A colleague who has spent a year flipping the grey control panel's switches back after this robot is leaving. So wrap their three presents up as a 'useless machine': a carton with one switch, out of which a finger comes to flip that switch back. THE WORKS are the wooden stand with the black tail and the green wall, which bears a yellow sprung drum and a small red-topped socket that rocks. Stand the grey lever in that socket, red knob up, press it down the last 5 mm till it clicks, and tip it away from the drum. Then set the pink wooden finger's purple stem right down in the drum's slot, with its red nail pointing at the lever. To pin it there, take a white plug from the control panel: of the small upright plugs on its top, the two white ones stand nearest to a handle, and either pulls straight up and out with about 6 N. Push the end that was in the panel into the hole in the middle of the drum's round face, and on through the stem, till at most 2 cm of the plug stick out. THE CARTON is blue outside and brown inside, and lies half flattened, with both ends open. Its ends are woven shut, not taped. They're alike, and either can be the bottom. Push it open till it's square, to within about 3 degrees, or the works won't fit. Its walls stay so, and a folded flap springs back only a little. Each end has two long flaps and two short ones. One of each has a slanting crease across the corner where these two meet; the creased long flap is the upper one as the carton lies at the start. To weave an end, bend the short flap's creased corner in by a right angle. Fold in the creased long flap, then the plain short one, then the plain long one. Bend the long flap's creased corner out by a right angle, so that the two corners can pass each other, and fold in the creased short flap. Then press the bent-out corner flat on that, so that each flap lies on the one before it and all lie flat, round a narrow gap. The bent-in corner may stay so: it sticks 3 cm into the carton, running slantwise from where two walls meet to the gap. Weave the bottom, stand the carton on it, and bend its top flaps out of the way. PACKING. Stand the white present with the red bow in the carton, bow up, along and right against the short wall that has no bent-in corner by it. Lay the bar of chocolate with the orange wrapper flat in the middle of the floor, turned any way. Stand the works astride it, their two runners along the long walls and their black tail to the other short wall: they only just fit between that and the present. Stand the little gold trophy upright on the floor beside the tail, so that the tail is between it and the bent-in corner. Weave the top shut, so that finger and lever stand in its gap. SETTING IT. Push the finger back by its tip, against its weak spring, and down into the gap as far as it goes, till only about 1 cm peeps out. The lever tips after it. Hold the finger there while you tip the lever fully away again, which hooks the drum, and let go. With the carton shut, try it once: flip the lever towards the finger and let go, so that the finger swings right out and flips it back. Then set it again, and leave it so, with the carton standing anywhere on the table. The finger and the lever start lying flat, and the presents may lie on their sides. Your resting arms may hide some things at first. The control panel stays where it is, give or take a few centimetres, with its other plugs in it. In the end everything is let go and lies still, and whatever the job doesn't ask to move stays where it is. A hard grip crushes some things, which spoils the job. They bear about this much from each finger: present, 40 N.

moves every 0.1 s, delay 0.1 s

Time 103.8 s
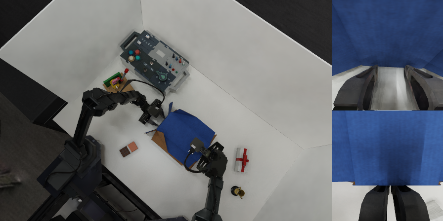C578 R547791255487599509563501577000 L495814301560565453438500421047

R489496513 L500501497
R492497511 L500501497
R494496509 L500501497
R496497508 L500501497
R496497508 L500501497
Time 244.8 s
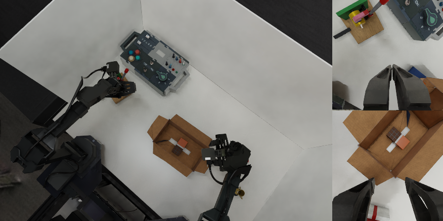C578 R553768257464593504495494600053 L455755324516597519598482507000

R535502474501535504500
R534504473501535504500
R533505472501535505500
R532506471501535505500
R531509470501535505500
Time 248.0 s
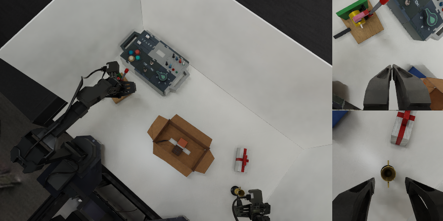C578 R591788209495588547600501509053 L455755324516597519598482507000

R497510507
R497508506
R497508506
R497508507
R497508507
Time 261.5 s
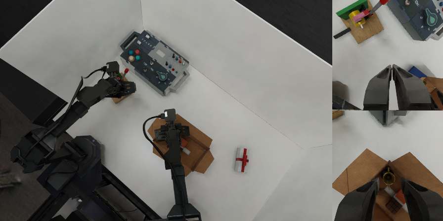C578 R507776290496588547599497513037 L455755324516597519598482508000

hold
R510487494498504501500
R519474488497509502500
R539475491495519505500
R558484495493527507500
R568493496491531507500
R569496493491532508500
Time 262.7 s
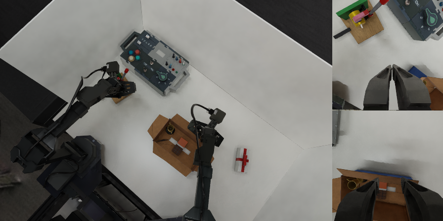C578 R545764283508595531584511446037 L455755324516597519598482508000

R560511476491532507521
R558513473491531507521
R557516470492531508511
R556518467492532508506
R555518465492532508500
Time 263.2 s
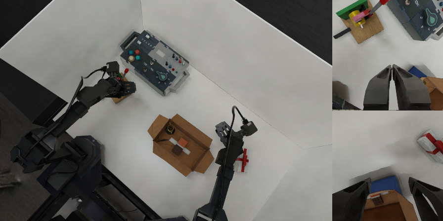C578 R570767273509598517548511413066 L455755324516597519598482508000

R553521463492532507500
R551523461492532507500
R549525459492532507500
R547526456492532507500
R535535464494524506500
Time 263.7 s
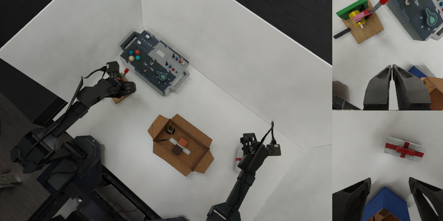C578 R591773258505600505501505400066 L455755324516597519598482508000

R523543474495516505500
R511534486497508503500
R502521491498504503500
R498513492498502502500
R498511491497502502500
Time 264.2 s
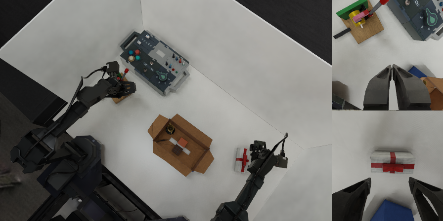C578 R599782252503600502484503401066 L455755324516597519598482508000

R498510491497502502500
R498510492497501503500
R499508493498501502500
R500505495
R500502497
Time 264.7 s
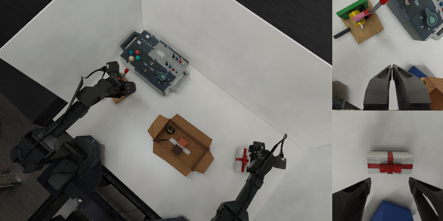C578 R599784251501600500483501402066 L455755324516597519598482508000

hold
hold
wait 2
R500511501500501500500
R500520502
R499520502499501500500
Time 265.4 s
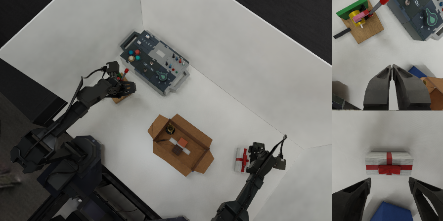C578 R599787250501600500482501402066 L455755324516597519598482508000

R499519501
R499516501499501500500
R499516501
R499512501
R499510501
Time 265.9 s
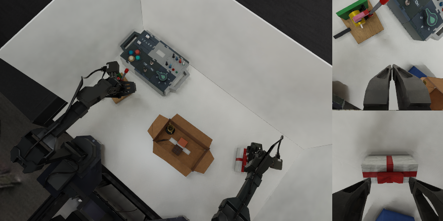C578 R599794250501600499480500402066 L455755324516597519598482508000

R498509501
R498509501
R498510500
R499510501
R498507501
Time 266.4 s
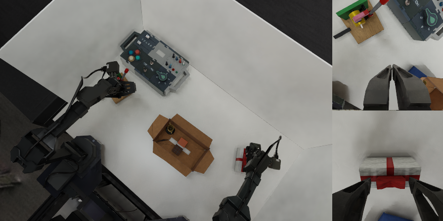C578 R599798250501600499480500402066 L455755324516597519598482508000

R498504500
R498502500
hold
hold
R499501501500500500473
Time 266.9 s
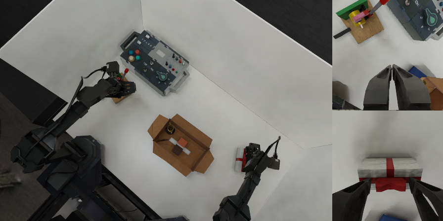C578 R599799250501600499480499402066 L455755324516597519598482508000

R499500501500500500473
R500500501500500500484
R500500501500500500488
R499501500500500500488
R500500501500500500488
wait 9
R495477503
R491454506500502500490
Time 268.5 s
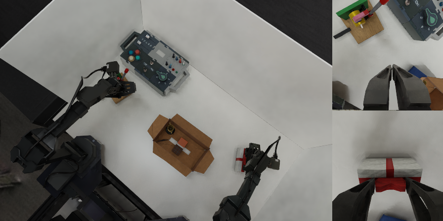C578 R599799250500600499479499402052 L455755324516597519598482508000

R483436512501504499490
R479426518503505498490
R472427517503505498490
R468429515503506498490
R463432511503507498490
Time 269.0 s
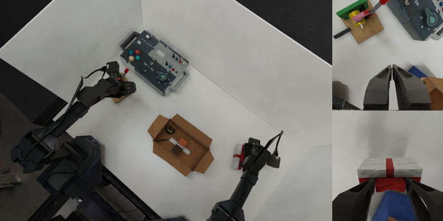C578 R589778254499600497472497404052 L455755324516597519598482508000

R460434508503507498490
R455439505503508498490
R451443502502509498490
R445453499502510498490
R440463495501510499490
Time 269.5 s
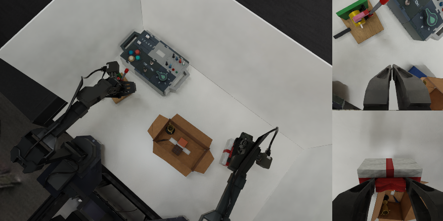C578 R570754257500600498457498410052 L455755324516597519598482508000

R437482491501511499490
R435496489500512500490
R444516490501511500490
R454531491501509500490
R475544493501505500490
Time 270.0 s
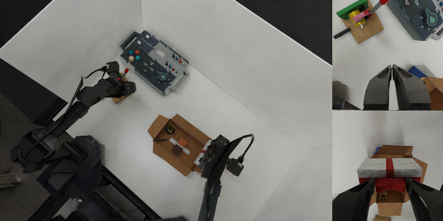C578 R543752255501600499441499419052 L455755324516597519598482508000

R490550495
R499533497
R501518497
R501507497
R501505497
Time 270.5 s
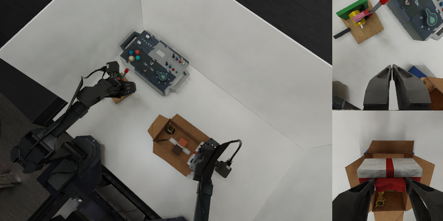C578 R538765254501600500439501421052 L455755324516597519598482508000

R501504498
R501504497
R502503498
R502501499
hold
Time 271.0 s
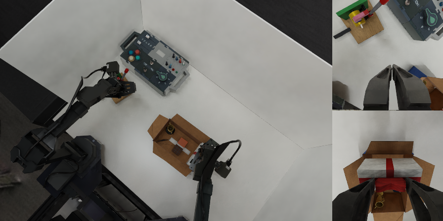C578 R538766254501600500439500421052 L455755324516597519598482508000

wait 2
R500512502
R499523505
R498531505
R499533503
R498534501
R499534500
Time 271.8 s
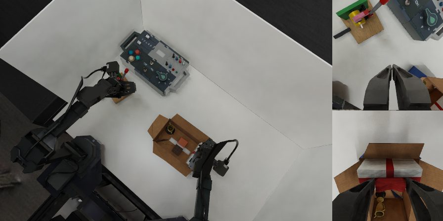C578 R538777255501600499439500421052 L455755324516597519598482508000

R499522500
R499519500
R500518500
R500520499
R500514499
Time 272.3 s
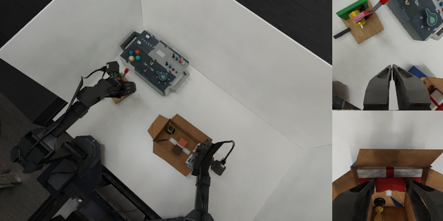C578 R538787255501600499439500421052 L455755324516597519598482508000

R502510498
R503508497
R504508497
R504507497
R504507497
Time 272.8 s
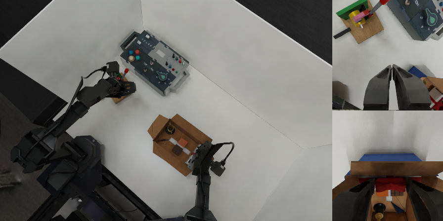C578 R539792254501600499438500421052 L455755324516597519598482508000

R503507497
R504507497
R502504497
R501502499
hold
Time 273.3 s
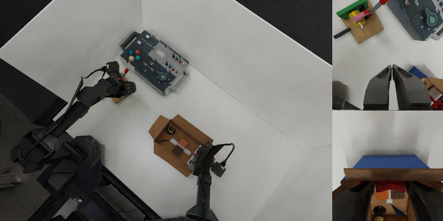C578 R540794253501600500438500421052 L455755324516597519598482508000

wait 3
R500502500
R500505499
R500505499
R501506500
R500507500
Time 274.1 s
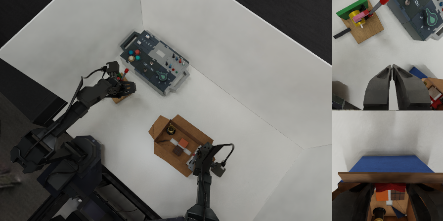C578 R540796253501600500439500421052 L455755324516597519598482508000

R500506500
R500506499
R500507500
R500500500
R500500500
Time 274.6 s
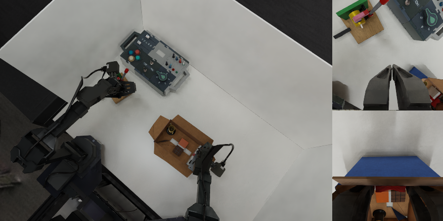C578 R540798253501600500439500421052 L455755324516597519598482508000

R500499499
R500498500
R500497501
R500496501
R500497500
R500497501
R500497501
R500497501501500500514
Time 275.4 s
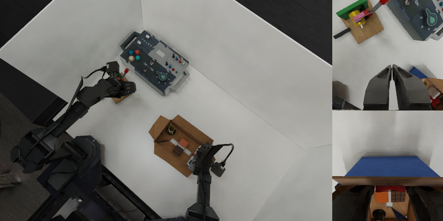C578 R540798253501600499439500421052 L455755324516597519598482508000

R500497502501500500508
R500497502501500500505
R500498502
R500498502
R500498502
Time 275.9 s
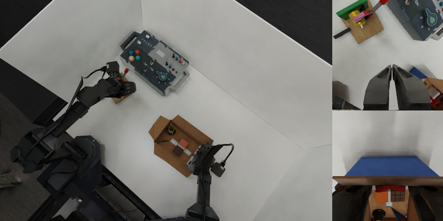C578 R540797253500600499439500421060 L455755324516597519598482508000

R500486502
R500473502
R500456501
R500445501
R500461501
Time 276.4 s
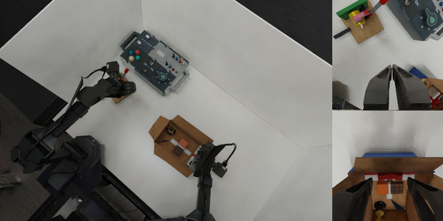C578 R540787253500600500439500421060 L455755324516597519598482508000

R499482500
R499497501
R499499501
R499499502
R499499502
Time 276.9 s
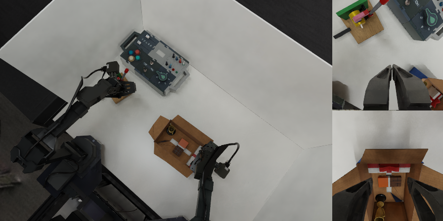C578 R541780253500600500438500421060 L455755324516597519598482508000

R499499502
hold
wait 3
R500485492 L489499511500512505500
R502469484 L477497524500523510500
R504468466 L468501533499528512500
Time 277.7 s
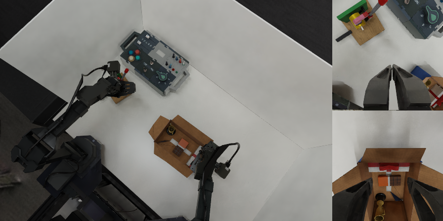C578 R540776252500600500439500421060 L453756326514597518599486497000

R506477451 L466506535498528512500
R515489446 L464516534496529510536
R521496449 L463523533495530509536
R529502456498502500500 L461534530495529507527
R534505460498502501500 L461541527494529506509
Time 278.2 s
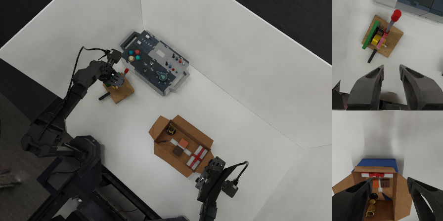C578 R545767235501600502440502420060 L437763340503600508587501451029

R538506463498502501500 L462546523494527504500
R539506464498502501500 L462550518494525503500
R525506475498502501500 L476532511497515501500
R510506486498502501500 L489514504499505500500
R500506494 L498502499
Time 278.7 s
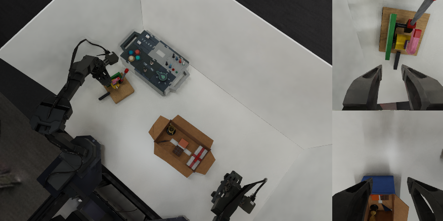C578 R560767222502600502439502421060 L422781348499600499565500424033

R498506495 L501500498
R498505496 L502500498
R498505496 L502500498
R499504497
R500504497
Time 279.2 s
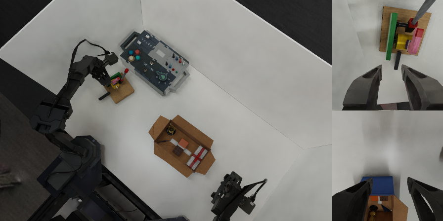C578 R560767222501600501439501421060 L422781348499600499564500424033

R500502499
R500502499
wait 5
L500510503500503499500
L500518506501506499500
L500520505500505499500
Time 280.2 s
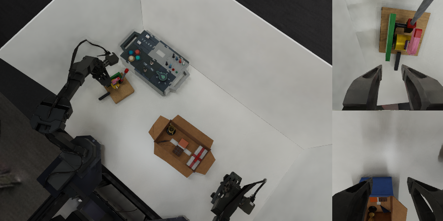C578 R559768221501600500439500421060 L423782348500600500562500422033

L499520504
L499520502499501500500
L499519502499501500500
L499515501
L498513500
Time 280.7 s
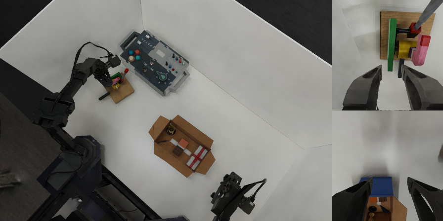C578 R559768221501600500439500421060 L423789350501600501558500418033

L498513499
L498513499
L498513499
L498514499
L498511499
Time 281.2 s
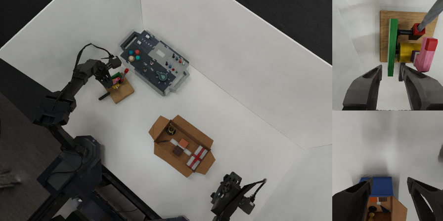C578 R559768221501600500439500421060 L424793350501600501558500418033

L498507499
L498505499
L498505499
L498505499
L498505499499500500467
L499504499499500500467
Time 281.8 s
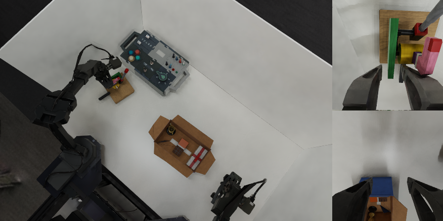C578 R559768221501600500439500421060 L423794350501600501557500418027

L499502500500499500478
L499501501500499500490
L499501500499500500490
L499502500499500500490
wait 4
L499480500
L499459500
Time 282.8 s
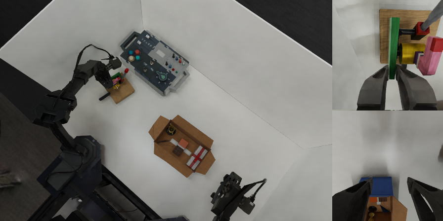C578 R559768221501600500439500421060 L423794350501600500558499418010

L500441502
L503429508504500499490
L515433509505504499490
L527439509504508499490
L542446508504512499490
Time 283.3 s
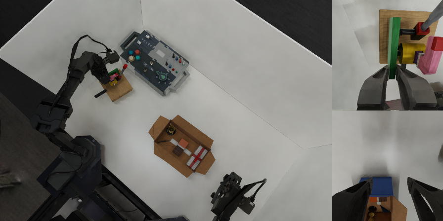C578 R559768221501600500439500421060 L424775349500600496556497417010

L550448506504515499490
L553451502504515499490
L552452499503515499490
L552456494503516499490
L552459490502516499490
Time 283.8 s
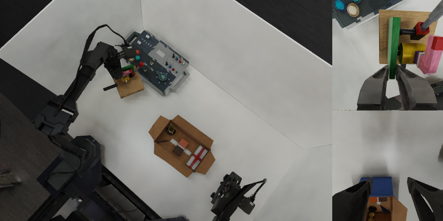C578 R559768221501600500439500421060 L445758350500600497537498407010

L553462486502516499490
L553463482502517499490
L552466478502517499490
L552468475502517499490
L551471471502517498490
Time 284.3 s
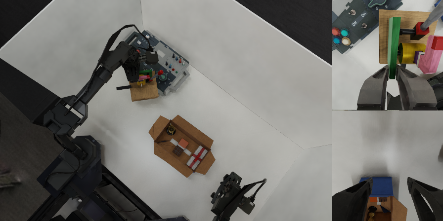C578 R559768221501600500439500421060 L467746342498600497514497401010

L551473468503518498490
L549476465503518498490
L548479462502518498490
L547483459502518498490
L545485458502517498490
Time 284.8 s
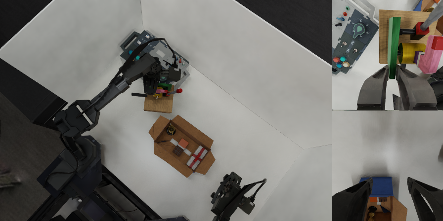C578 R559768221501600500439500421060 L487739327498600498488498401010

L543488456502517498490
L541490454501517498490
L540494452501517498490
L538496451501517498490
L536499450502517497490
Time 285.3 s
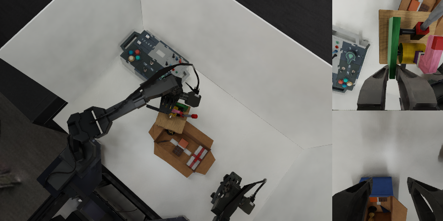C578 R559768221501600500439500421060 L505740308496600499464498407010

L534501449502516497490
L532503448501516497490
L530505448501516497490
L523515459501512496490
L516524471501508496490
